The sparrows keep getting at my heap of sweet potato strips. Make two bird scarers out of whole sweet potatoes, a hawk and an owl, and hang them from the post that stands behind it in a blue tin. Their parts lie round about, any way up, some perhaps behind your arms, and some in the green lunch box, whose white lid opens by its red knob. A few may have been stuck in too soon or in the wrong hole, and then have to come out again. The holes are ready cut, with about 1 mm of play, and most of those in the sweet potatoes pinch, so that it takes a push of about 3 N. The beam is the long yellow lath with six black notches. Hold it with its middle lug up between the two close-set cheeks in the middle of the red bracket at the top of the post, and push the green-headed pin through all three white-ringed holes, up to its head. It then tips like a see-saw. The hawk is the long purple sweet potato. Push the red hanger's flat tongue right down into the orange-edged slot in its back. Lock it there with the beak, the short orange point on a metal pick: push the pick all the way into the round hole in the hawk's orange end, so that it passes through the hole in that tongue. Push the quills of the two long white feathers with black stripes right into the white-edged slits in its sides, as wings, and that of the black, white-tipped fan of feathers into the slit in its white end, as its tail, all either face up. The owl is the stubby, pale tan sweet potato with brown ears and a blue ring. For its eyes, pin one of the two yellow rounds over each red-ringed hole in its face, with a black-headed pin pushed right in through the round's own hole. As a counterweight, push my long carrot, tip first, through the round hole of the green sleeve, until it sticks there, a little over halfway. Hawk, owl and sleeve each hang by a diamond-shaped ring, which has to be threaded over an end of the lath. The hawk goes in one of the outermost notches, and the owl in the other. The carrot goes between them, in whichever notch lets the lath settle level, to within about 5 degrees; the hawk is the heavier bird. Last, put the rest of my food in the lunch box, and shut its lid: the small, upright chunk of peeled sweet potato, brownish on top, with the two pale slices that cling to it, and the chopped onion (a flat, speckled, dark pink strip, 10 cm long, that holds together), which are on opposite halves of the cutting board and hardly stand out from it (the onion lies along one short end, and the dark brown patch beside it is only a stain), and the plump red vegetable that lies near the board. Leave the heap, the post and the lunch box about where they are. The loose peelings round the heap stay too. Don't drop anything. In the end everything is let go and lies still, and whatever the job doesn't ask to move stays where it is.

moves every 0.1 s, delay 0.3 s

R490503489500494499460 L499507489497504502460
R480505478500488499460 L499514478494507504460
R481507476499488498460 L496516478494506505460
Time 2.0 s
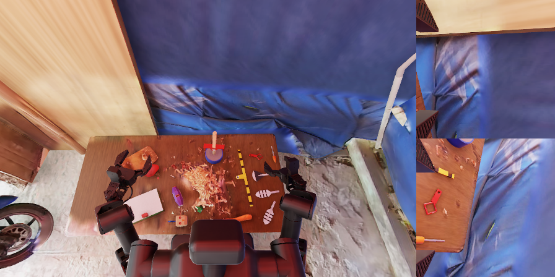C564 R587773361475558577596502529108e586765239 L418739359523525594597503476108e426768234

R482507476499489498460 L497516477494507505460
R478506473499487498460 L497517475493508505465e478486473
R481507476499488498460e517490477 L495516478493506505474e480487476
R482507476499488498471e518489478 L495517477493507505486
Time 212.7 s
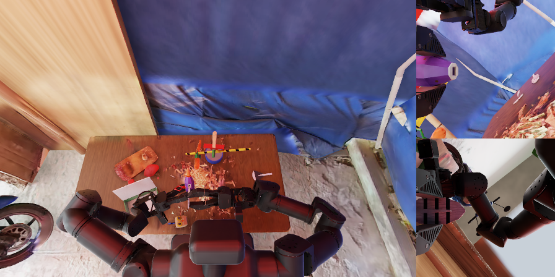C564 R478734297400499493496424565040e621732271 L481762317592493539474563573044e384694278

R500501498
R500502498
hold
R499503500
R499506502
R499507503
R499506502
R499504501
R500504501
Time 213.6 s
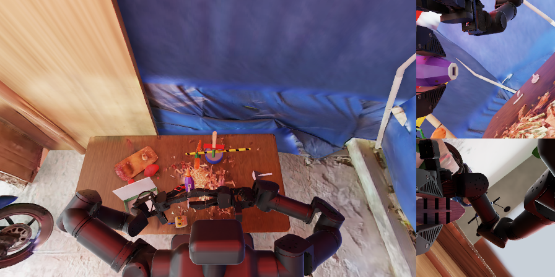C564 R478735298400500493496424565040e620732271 L481762317592493539474563573044e384694278

R500504501
R499504501
R499504501
R499504502
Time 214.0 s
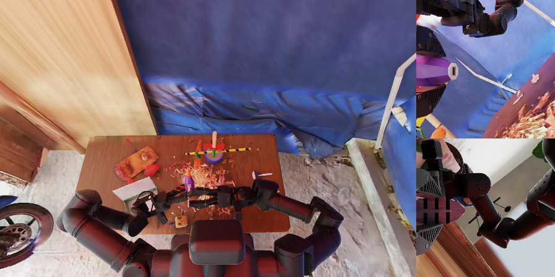C564 R478737299400499493496424565040e620733271 L481762317592493539474563573044e384694278

R499504503
R499505504
R500505504
R500505504
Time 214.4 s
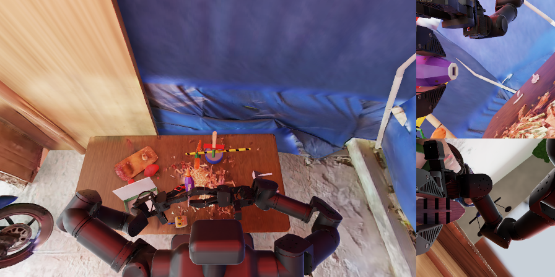C564 R478738300400500493496424565040e619733272 L481762317592493539474563573044e384694278

R499505505
R499504503
R499503502
R499503502
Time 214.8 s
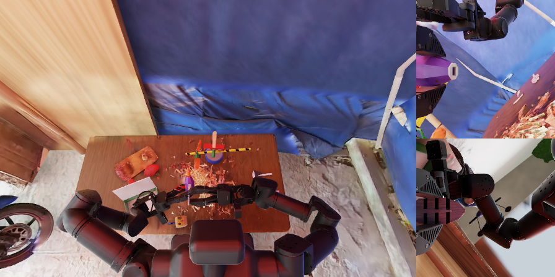C564 R478739302400499492496424565040e618734272 L481762317592493539474563573044e384694278

R499503502
R499504503
R500504504
R500505504
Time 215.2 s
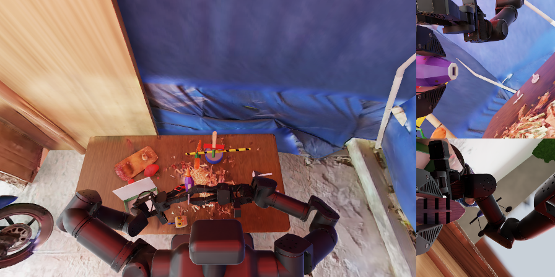C564 R478740303400499492496424565040e617735273 L481762317592493539474563573044e384694278

R500505504
R500505504
R500504504 L501499499
R500504504 L502499499
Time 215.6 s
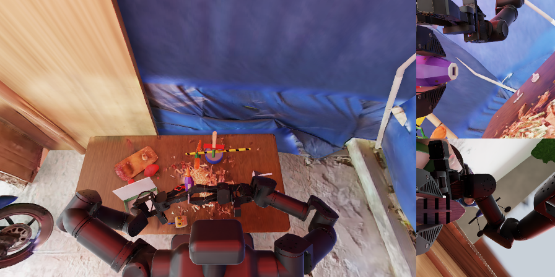C564 R478740303400499492496424565040e617735273 L481763317592494539473563573044e384694278

R500504504 L502499499
R500504504 L501499499
R500504503 L501499499
R500504503 L502499499
R500504503 L502499499
R500504503 L501499498
R500505504 L501499498
R500506505 L501499498
R500506506 L502498498
R500506506 L502498498
R500506506 L502498498
R501506505 L503497497
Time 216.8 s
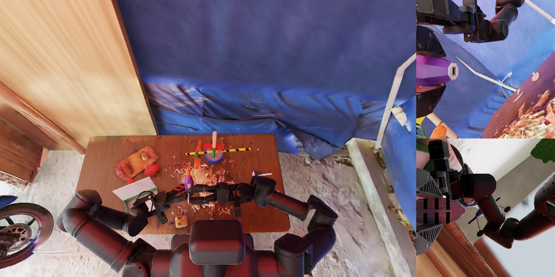C564 R477741304400498491496424565040e616736273 L481763317592494540473563572044e384694278

R501505505 L503497497
R501505505 L503497497
R501505505 L503497497
R501505505 L503497497
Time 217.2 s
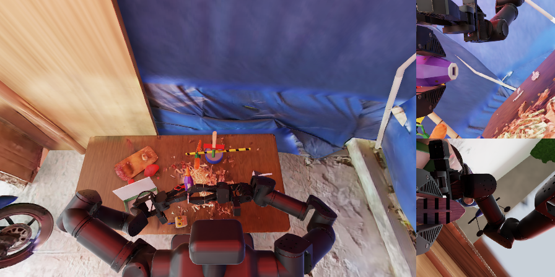C564 R477741304400498491496424565040e616736274 L481763318591494540472563572044e384694278

R501505505 L503497497
R501505505 L503497497
R501503503 L503497497
R500501501500500500490 L503497497
R500501501500500500514 L503497497
R500501502500501500512 L503497497
R500502502499501499511 L503497497
L499501502
R501499498 L498502502
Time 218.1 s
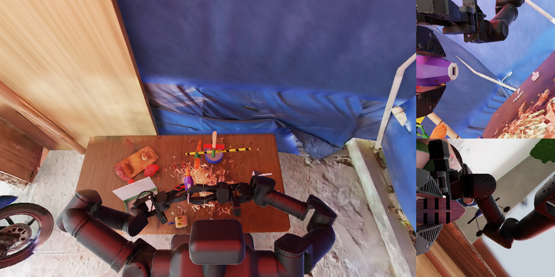C564 R477741304400498492496424565044e616736274 L481763317592494539474563573044e384694278

R501499498 L498502502
R500499498 L498502502
R500499498 L498502503
R515502500500500499500 L498502503
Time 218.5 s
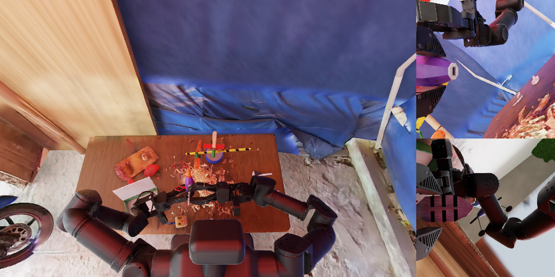C564 R477741305400499492496424565051e617735273 L482762316592493538475563573044e384694278

R530505502499501497500 L499501502
R529506504499502496500
R527509504498503493505 L499501502
R529513504497504489505 L499501502
R529514505497504489500 L499501502
R528514504497504489500 L499501502
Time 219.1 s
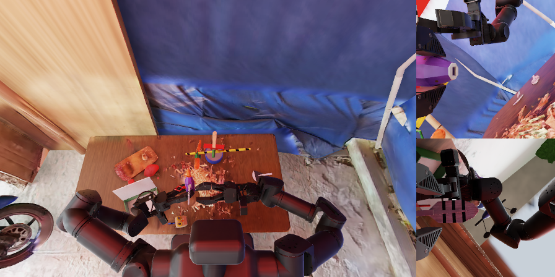C564 R487744306400504494493426567052e622730270 L482762316592493538474563573044e384694278

R530517505497505487500 L499501502
R525514504497504489500
R525513503497504489500
R528516504497505487500
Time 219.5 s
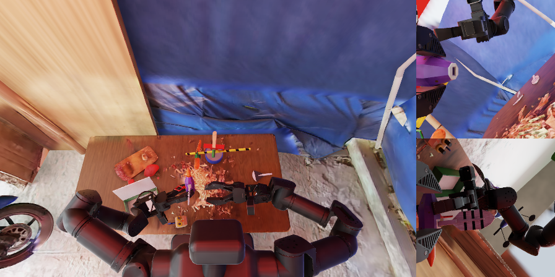C564 R498751308402520500486431571056e630720264 L482762316592493538474563573044e384694278

R525513504498504489500
R525512504497504489500
R528516505496505487500
R525513505497504489500
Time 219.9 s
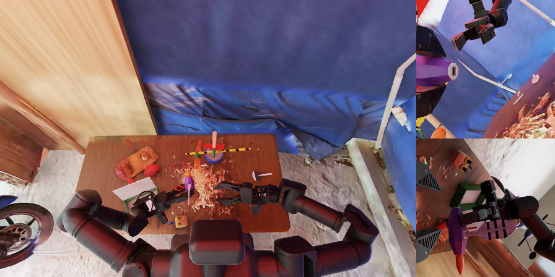C564 R509757309407536505480438576056e635710259 L481762317592493539474563573044e384694278

R524512504498504490500
R528515505497505488500
R524513504497504489500
R524513504497504489500
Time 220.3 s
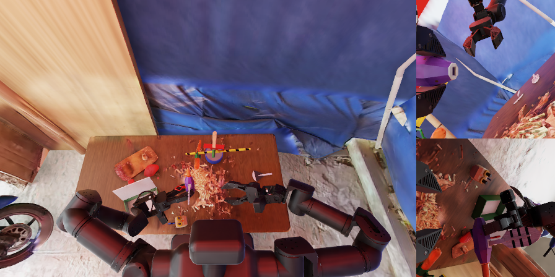C564 R520764311415551508475446581056e638702254 L481762317592493539474563573044e384694278

R528515505497504487500
R524512505497504489500
R523512505497504490500
R527515504497504488500
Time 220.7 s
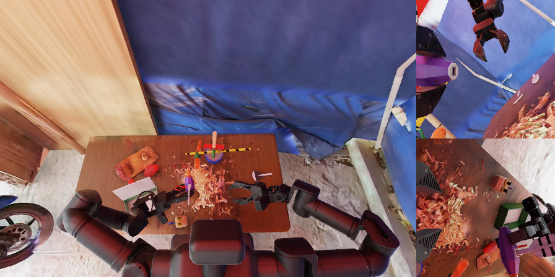C564 R531771313425566510472455585056e639697251 L481762317592493539474563573044e384694278

R524513504498504489500
R523512505498504489500
R527515505497505487500
R523512505497504489500
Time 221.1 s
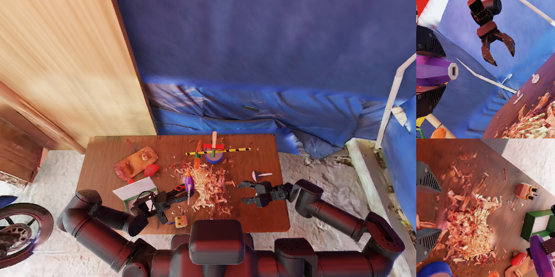C564 R542777314438578511471465589056e639694250 L481762317592493539474563573044e384694278

R522512504497503490500
R526515506497504488500
R523513506498504490500
R521513505498504490500
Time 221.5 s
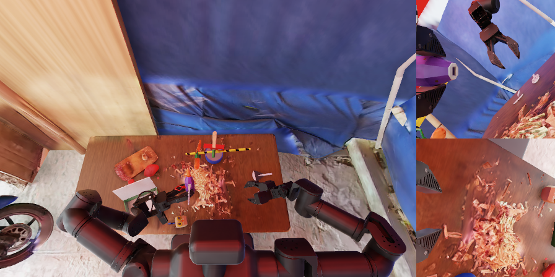C564 R552784316453587510472475593056e639693250 L481762317592493539474563573044e384694278

R526516505496504487500
R520513504497503490500
R521513505498504490500
R525515504497505489500
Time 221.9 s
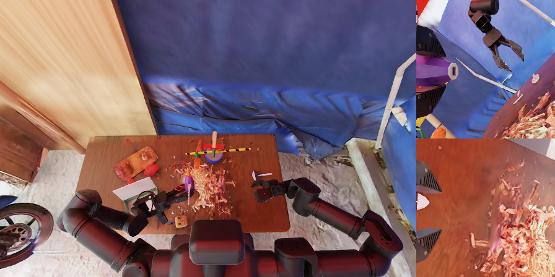C564 R564790318469595508475484595056e639696251 L481762317592493539474563573044e384694278

R520515503496504490500
R510509501498502495500
R507507501499501496500
R511508501498501495500
